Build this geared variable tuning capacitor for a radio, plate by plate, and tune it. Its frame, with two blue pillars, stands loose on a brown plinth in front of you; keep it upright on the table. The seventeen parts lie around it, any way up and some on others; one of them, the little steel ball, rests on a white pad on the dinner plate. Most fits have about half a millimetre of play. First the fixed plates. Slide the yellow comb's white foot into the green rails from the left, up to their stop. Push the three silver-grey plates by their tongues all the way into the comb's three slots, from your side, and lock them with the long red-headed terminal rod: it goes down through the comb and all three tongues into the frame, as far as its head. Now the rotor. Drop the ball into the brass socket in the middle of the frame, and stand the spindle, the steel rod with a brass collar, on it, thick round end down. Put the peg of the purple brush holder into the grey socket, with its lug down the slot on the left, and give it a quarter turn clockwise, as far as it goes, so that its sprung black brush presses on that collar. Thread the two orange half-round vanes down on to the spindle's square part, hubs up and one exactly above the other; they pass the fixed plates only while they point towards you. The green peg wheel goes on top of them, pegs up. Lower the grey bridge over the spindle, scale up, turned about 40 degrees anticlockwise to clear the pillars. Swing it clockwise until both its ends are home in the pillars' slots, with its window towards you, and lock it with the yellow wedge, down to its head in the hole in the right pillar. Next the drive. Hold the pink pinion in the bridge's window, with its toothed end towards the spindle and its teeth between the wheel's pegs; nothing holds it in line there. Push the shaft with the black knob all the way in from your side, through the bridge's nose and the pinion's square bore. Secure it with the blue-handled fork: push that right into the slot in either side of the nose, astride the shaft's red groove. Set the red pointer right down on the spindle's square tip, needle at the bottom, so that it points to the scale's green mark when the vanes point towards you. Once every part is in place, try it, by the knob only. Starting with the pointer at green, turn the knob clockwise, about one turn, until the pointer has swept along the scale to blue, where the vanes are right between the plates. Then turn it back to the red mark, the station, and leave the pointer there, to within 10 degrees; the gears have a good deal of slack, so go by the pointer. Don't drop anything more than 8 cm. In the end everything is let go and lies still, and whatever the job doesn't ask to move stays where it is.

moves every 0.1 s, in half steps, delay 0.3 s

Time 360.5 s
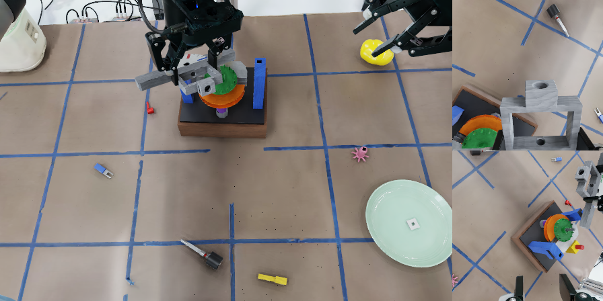C565 R545592335456588518435455561038 L480622345493598484412486454070

L546582593550494507490
L540566575542496505490
L529550553532496503490
L519534534520498502490
L512522518512498502490
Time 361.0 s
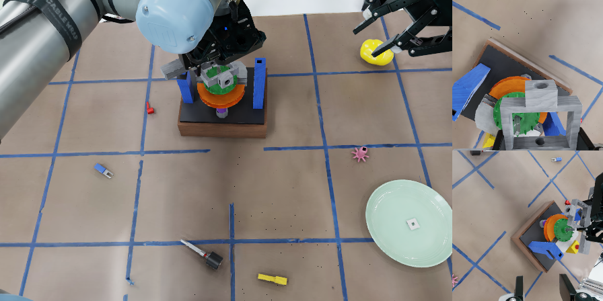C565 R545592335456588518435455561038 L488635362489599511414496450070

L506516508
L504512504
L502510500
L500510500
L500508498
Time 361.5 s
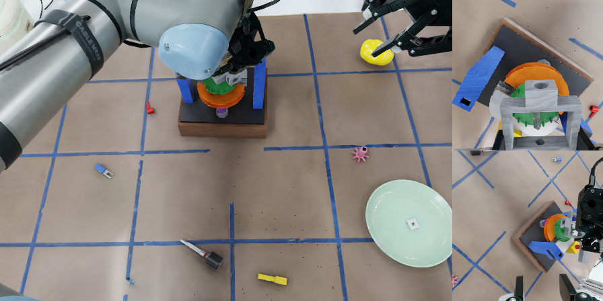C565 R545592335456588518435455561038 L490639367488597523414501448070

L500506498
hold
hold
hold
hold
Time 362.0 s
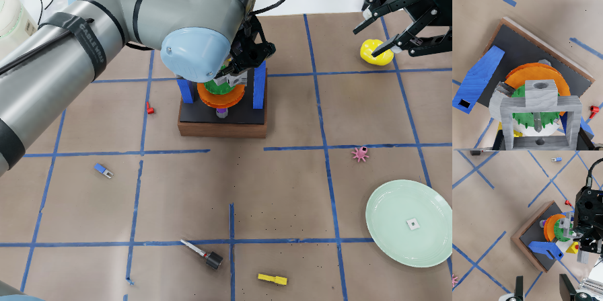C565 R545592335456588518435455561038 L491640367487597523414501448070

hold
L502502498
L504504494
L508508488
L510512484
L512514482
L512514482
L510516486
L506518490
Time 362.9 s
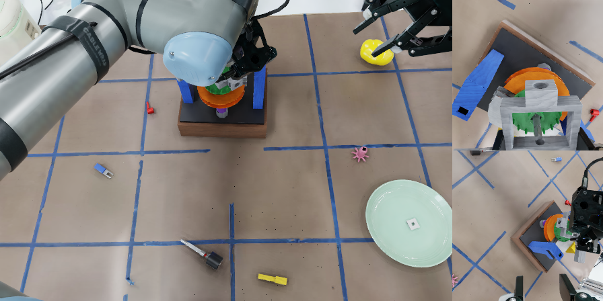C565 R545592335456588518435455561038 L491642366487597522414500448070

L504520494
L502520496
L502518498
L502518500
L502518500
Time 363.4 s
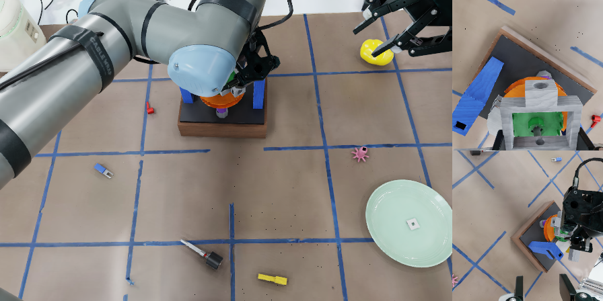C565 R545592335456588518435455561038 L493645364487597522414501448070

L502518500
L500514500
L502514502
L502514502
L502514502
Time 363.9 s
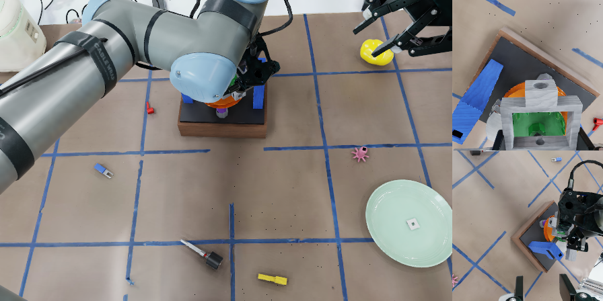C565 R545592335456588518435455561038 L493648363487597523414501448070

L502514502
L502510502
L502510502
L502510500
L502508500
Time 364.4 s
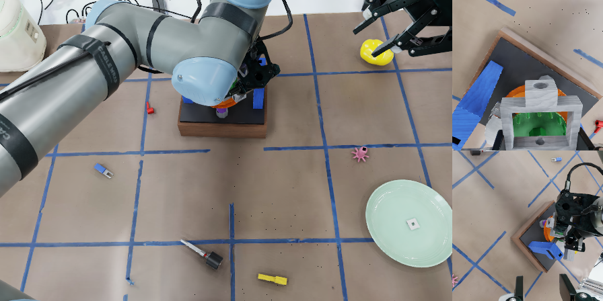C565 R545592335456588518435455561038 L493650363487597523414501448070

L502508500
L502508500
L500508502
L500508502
L500508502
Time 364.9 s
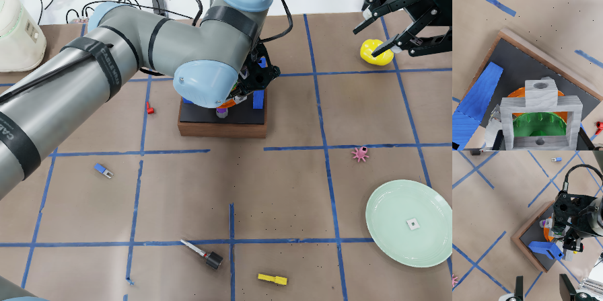C565 R545592335456588518435455561038 L493651363487597523414501448070

L500508502
L500510500
L500510500
L500510500
L500506500
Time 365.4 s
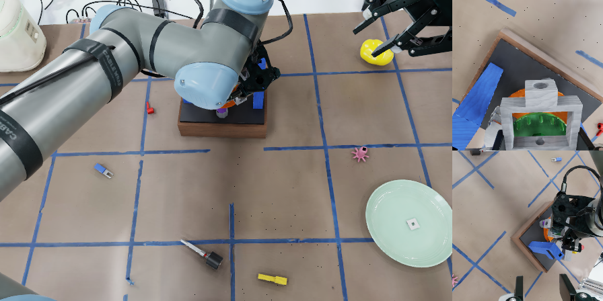C565 R545592335456588518435455561038 L493652364487597523414501448070

L500504502
hold
hold
hold
hold
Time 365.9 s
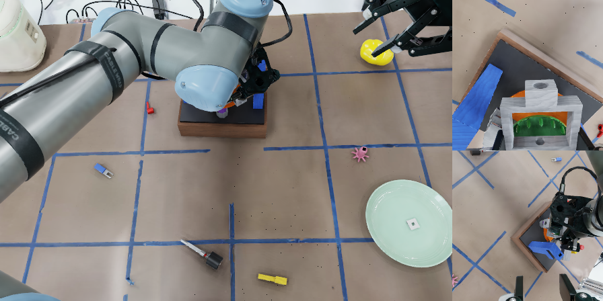C565 R545592335456588518435455561038 L493654364487597523414501448070

hold
L498500498498512500490
L494500496498524500490
L492500494498536500490
L488498494500542498490
L490496494500536498490
L490496494500536498490
L490498494500534500490
L492498494500532500490
L492498494500532500490
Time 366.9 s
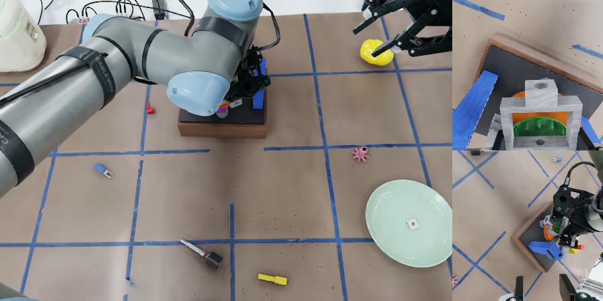C565 R545592335456588518435455561038 L492654363491597524407501463070

L492498496500530500490
L492498496500530500490
L492498496500526500490
L492498496500526500490
L492498496500524500490
